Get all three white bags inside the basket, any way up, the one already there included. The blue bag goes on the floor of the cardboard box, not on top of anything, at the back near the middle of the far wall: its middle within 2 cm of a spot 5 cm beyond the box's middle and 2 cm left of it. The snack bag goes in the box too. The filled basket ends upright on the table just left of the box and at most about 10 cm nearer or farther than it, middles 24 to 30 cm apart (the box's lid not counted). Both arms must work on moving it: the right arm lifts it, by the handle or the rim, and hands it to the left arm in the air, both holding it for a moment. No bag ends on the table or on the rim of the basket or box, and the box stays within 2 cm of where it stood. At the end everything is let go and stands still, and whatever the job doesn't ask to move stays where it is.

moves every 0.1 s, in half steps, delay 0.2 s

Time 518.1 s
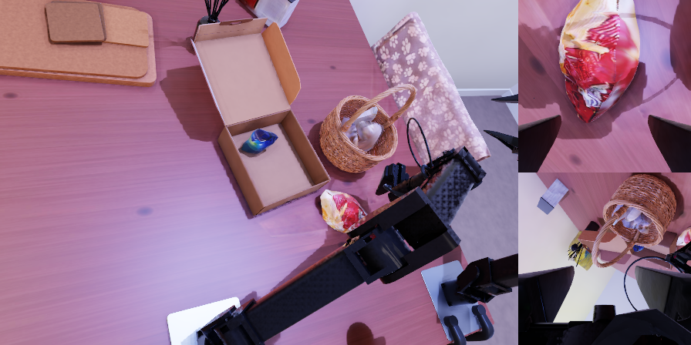C557 R676619372418548531499554416067 L635673327504600504522495597087

L498514491493512507500
L498508489495508505500
L498502491495504503500
L498500491
L497500493
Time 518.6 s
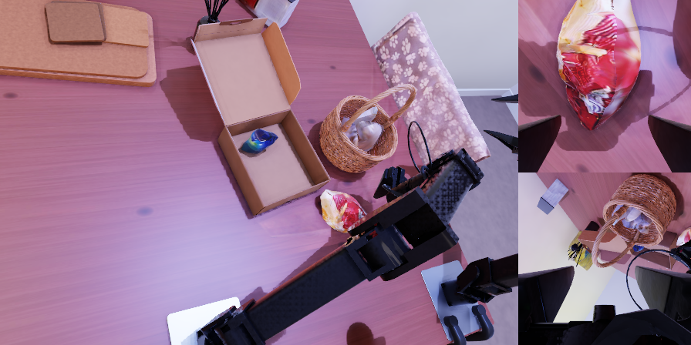C557 R676619372418548531499554416067 L634675326500600502529498596087

L497500493
L497500493
L499502494
L501500496
hold
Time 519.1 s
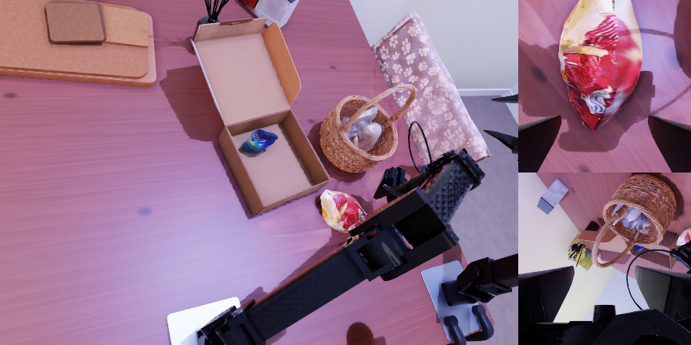C557 R676619372418548531499554416067 L634675326499600501530499595087

hold
hold
hold
R494500501502500498500 L498522500
R485500503 L498544498
R474502507501498496500 L500552500
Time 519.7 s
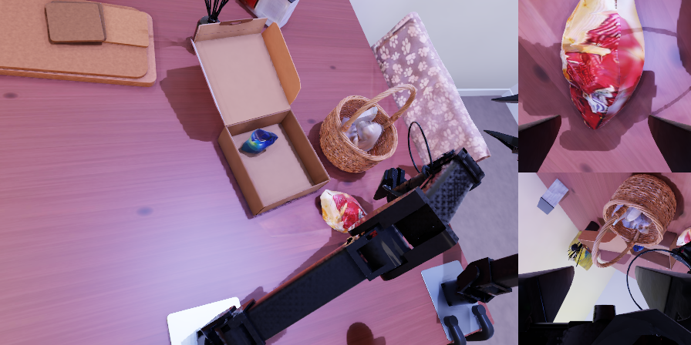C557 R676619372418548532500554416067 L634676325499600500530501595087

R471504510 L505546503
R467504512499498496500 L505540503
R463504513499498494500 L504538501
R458504514501498494500 L504522501
R456504515501498494500 L504510501
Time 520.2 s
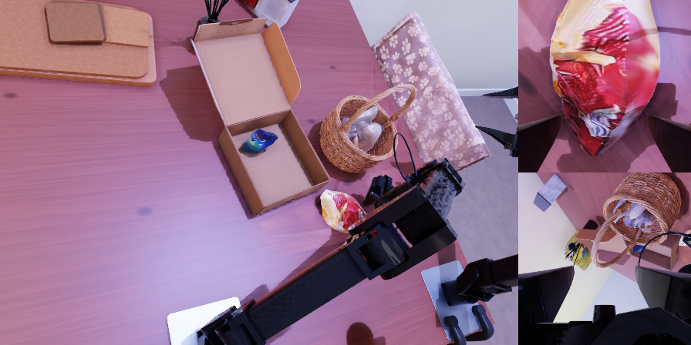C557 R671619373418549530502555417067 L633685325499600499530501596087

R458502516501498494500 L502510498500500500460
R458504516 L502510498500500500460
R460502516501500494500 L499486496500492500460
R460502516501500494500 L499460496500486500460
R466502515 L496434497498478500460
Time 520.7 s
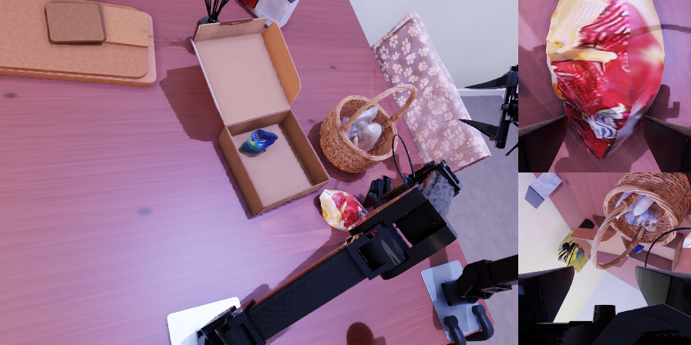C557 R659620376420553528508555417067 L634687326500600500529500596072

R472500515501500496500 L495412503500474498460
R475500513 L491410504502474498490
R473500511503498496500 L473422513502470498490
R473500511 L457430520500468498490
R477500512503500496500 L456442524500470498490
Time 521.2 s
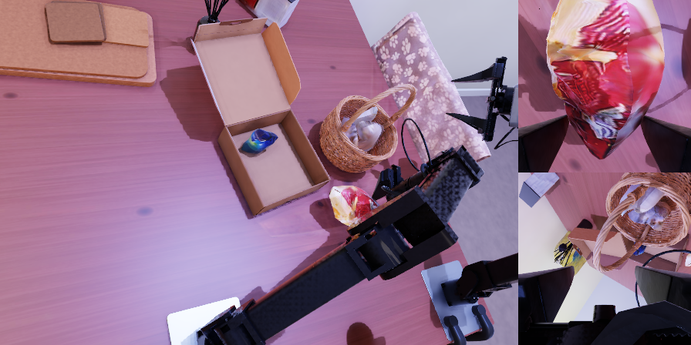C557 R651621378421555526511555417067 L634673326501600499514500599072

R479500512 L449460530502472498490
R480500510501500496500 L441476531502474498490
R480500510 L433482539502474498490
R482500509503500496500 L434484544505474497490
R484500509 L436488542505476497490
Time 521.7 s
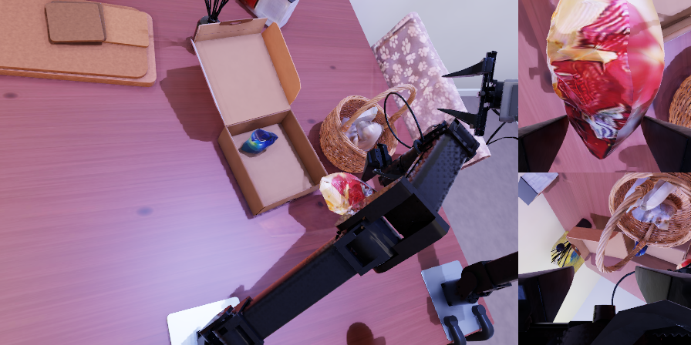C557 R646621380422557526513555418067 L621665332501600499492501600072

R483498511502500498500 L435488540503476496490
R488498508 L460488526503484496490
R491500506 L460490526505484497490
R491498506502500498500 L451490531505482497490
R488498508 L434488542505478497490
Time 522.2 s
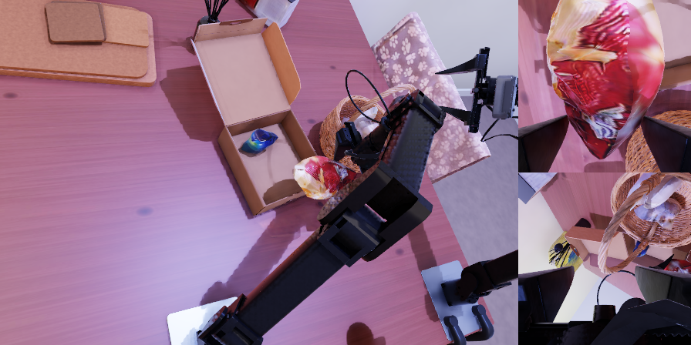C557 R643622380423558525515555418067 L607664341502600499475501597072

R493500507 L453488531504484499490
R493500507 L460494526504486499490
R493498507 L451498531504482499490
R491498506500500498500 L437498538504478499490
R493498507 L451524531504484499490
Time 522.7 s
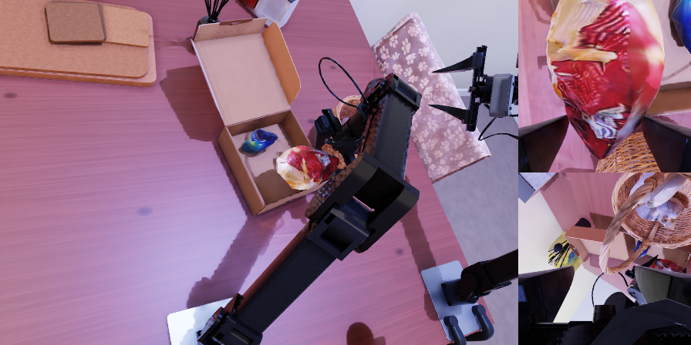C557 R641622381423558525515556418067 L596665347504600500463502593072

R493502505 L476548518502492500490
R495502503 L494538509
R495500503 L500534508
R495500505 L501534506
R495498505 L499534506
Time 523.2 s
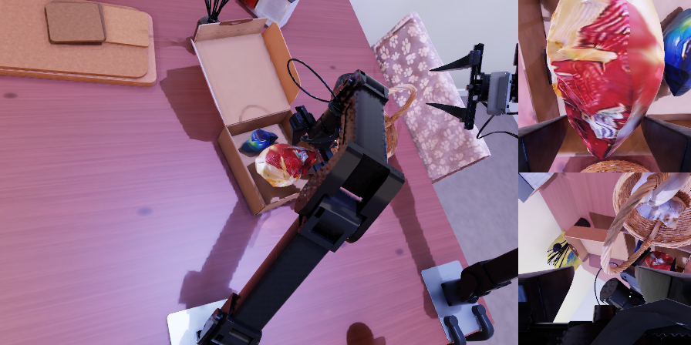C557 R639622381423559525516555418067 L588673351504600500455502589072

R497498505 L501526506
R497498505 L501520506
R497498505 L501516506
R497498505 L501514506
R499500504502500498500 L499512504
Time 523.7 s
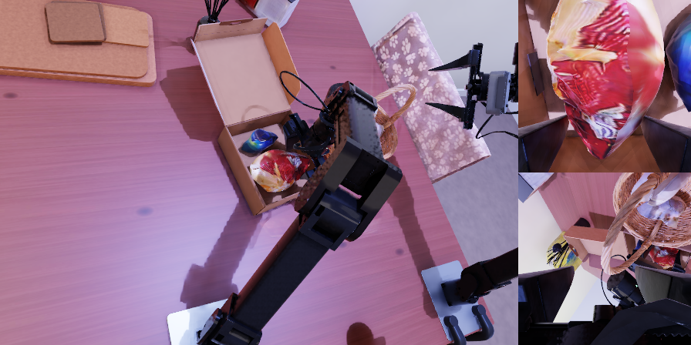C557 R639622382423559525516555418067 L588680351504600500455502589072

R500500502 L499512504
L499512504
L501508504
L501502504
L501498504
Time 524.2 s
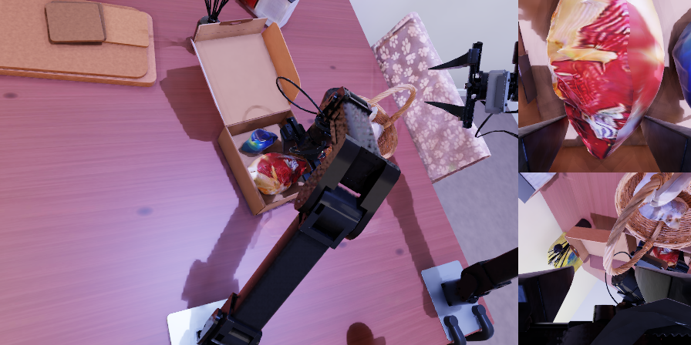C557 R639622382424559525516556418067 L588684351504600500455502589072

L499496504
L499496504
L500496502
L500496502
L500496502
L500496502
L500496502
L500496502
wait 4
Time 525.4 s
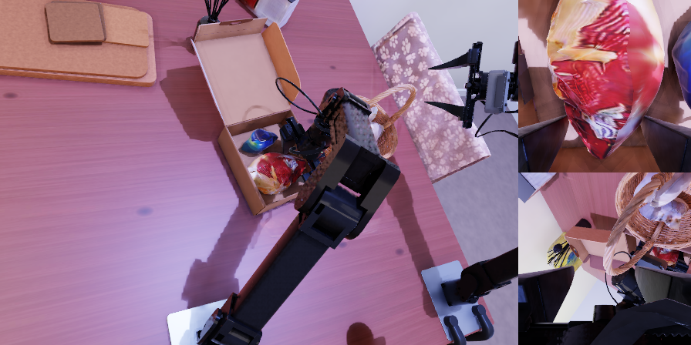C557 R639622382424559525516556419067 L588685352504600501454501589072

R485510503500498500494 L500500500502500500514
R474520505502498500494 L500500500500498498511
R466526507502500500493 L500472500500498498509
R465526511 L500448500
R471522510502500502490 L498426498
R478518510500500502492 L494424491500500498500
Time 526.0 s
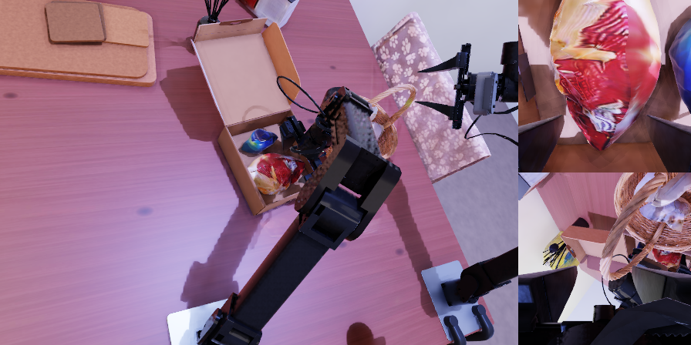C557 R634625383424560525518556419060 L588682352504600502454500589081

R482514509500502502495 L491424486500498498500
R487510505 L494448491
R493506503500502500460 L485454485505498495500
R500502502500502500460 L477450475510496492500
R500502502500500500463 L471434474515494489500
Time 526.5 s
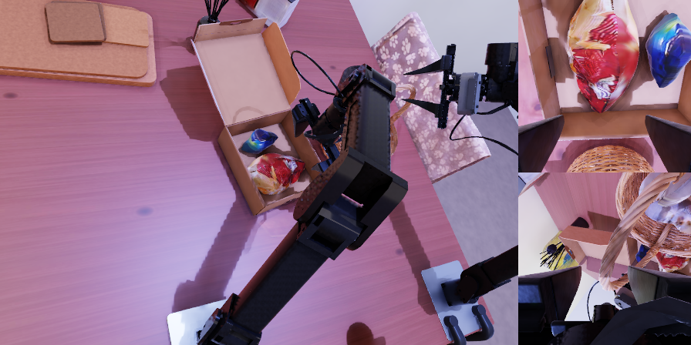C557 R629629384423559525518557420044 L587665351505600505453498588081

R500500502500500502483 L483454484510496490500
R495486497500500500487 L481460482510496490496
R489472492500498500487 L476456477512496490500
R485460485500496502487 L469438473519494488500
R486460487501494504490 L479456483514498491500
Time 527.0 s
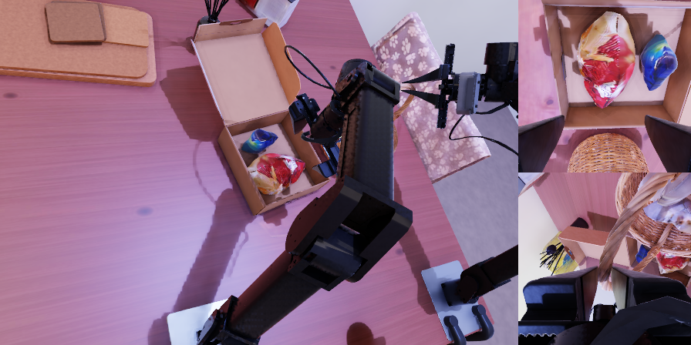C557 R629629384424560525518556419014 L581653345511598515449493586079

R468426475502490509490 L474444476519496488500
R453396462502486509490 L465422464524494482500
R433386439502482509490 L465390462533490478494
R426398425498482510490 L477386465535492479494
R431436429496484507490 L501406478528492481494
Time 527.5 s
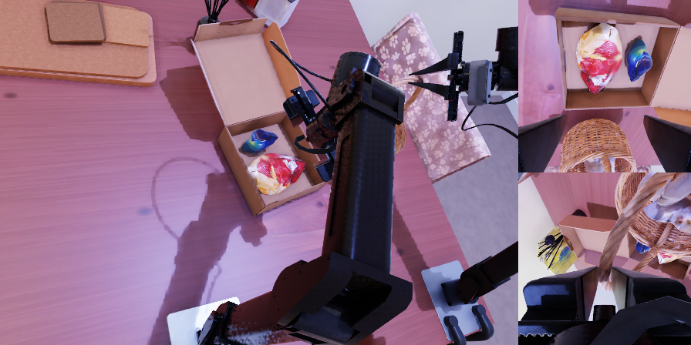C557 R623617379425562522523556421014 L573636339519592533442483580077

R440460437497488505490 L517418489522492482500
R442468445499490504490 L525426497520492484500
R460470465501494506490 L516450499515494489500
R458472465500494508490 L525452505515494489500
R453476460502494509490 L536446514517494489500
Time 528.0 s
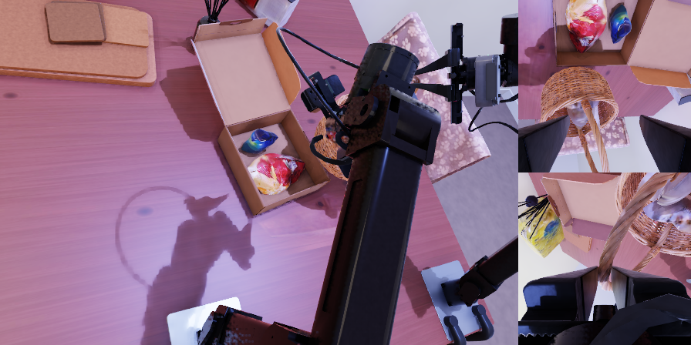C557 R608607365423563512532554422014 L573615335527580553435475572070

R440476447502490509490 L545432518521494488500
R454474458502492511490 L530452514514494491500
R462474468502494511490 L532472525512492490490
R466474475504496511490 L536484534512492492490
R468474477504494511490 L535484536514494493494
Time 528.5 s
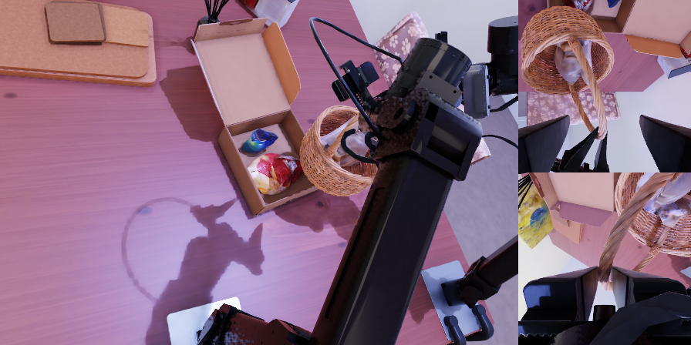C557 R599607356423564508536553423014 L581604336531572562431472567068

R479474483502494511490 L522496533509496496500
R489474494502496511490 L514506529507498497500
R493474496502498511490 L511514527
R495474497502498511490 L509508518
R493474496502498511490 L507506516502498498490
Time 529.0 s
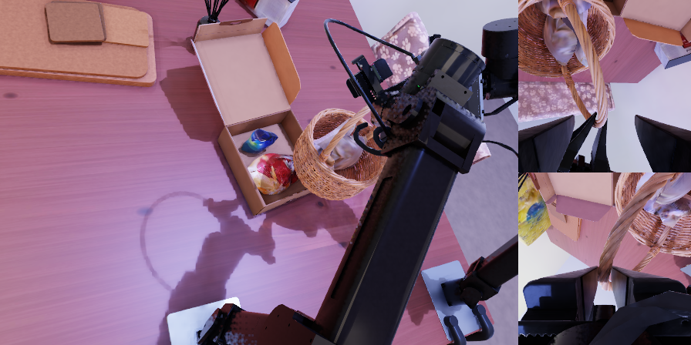C557 R595608353423563507537553424014 L587604342532568566429471564060

R493474496502498511490 L507508516502498498490
R495476495502496509490 L507510518502498498494
R497482495503496507490 L507508518
R499490496 L507508518
L505506513
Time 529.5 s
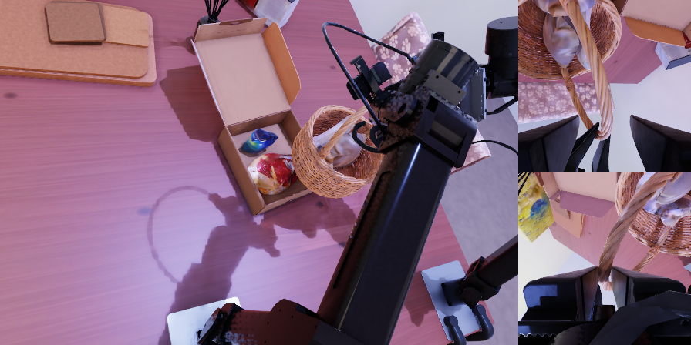C557 R595605353421561507535555424014 L589606345532567567428471563051

L502502509502500498460
L501498506502500498460
L501498506502500498463
L501498506502500498482
L503498505502500498487
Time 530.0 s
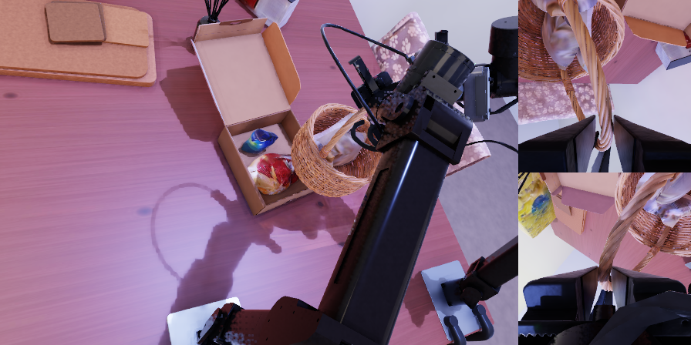C557 R594604352420560507535556425014 L589607346531567567428471563015

L504498503500500498487
L504498503500500500487
L504498503
hold
hold
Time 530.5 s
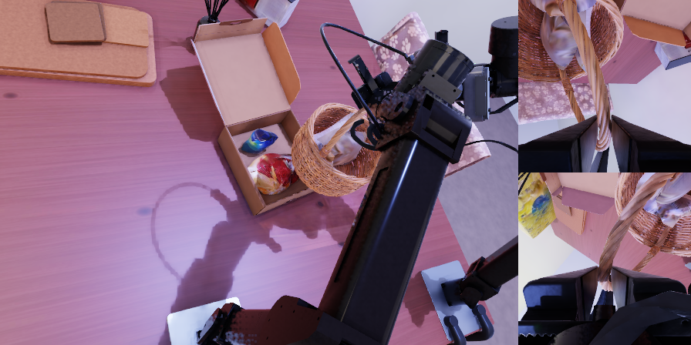C557 R595604353420560507535556425014 L589608347531567567428471563013

hold
R498500498498500500540
R498500498498500500540
R502506500498502498534 L500496500
R506518509497506493514 L497484504507500497490
R506518509497506493500 L501482506509500496490
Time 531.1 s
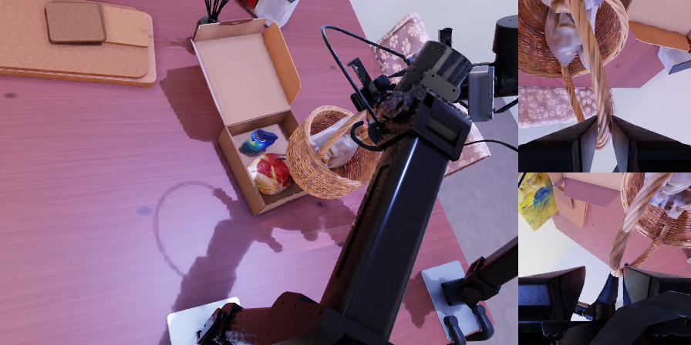C557 R594602351418557506535558426048 L589610346530570565428472564013

R507514507497504495500 L501484504507500497490
R503510505 L502492502
R502506502
R510498502
R516492499
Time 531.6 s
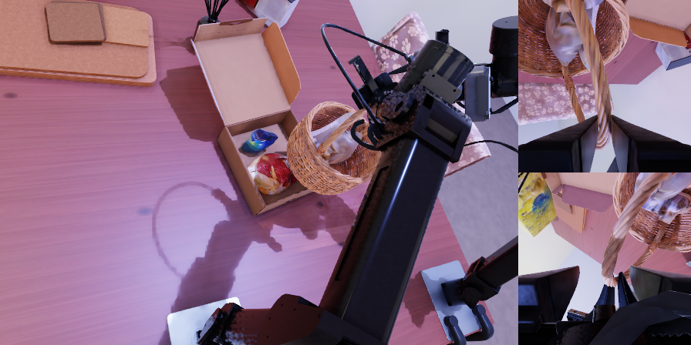C557 R594604352420559507535556425056 L589608347531568567428471563012

R527486497502500500507 L473498494500494498490
R531482496502498500507 L446498487500486498490
R534486495502496500512 L424500482500480498490
R532490492500496500509 L420504483498478500490
R530492492500496502505 L422506482496480499490
